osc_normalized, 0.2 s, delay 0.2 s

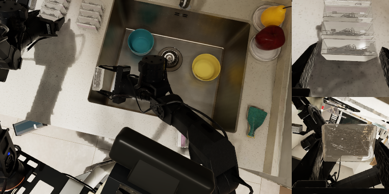R 316 221 286, -15 94 -30, -89 -26 -38, 66. L 431 486 252, 79 15 -60, 19 -98 1, 83. Camera 241 33 903, 14 7 -99, 45 -89 0

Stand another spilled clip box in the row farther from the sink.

[0.000, 0.000, 0.000, 0.000, 0.000, 0.000, -0.16, -0.101, -0.025, 0.062, -0.001, 0.005, 0.002, -0.77]
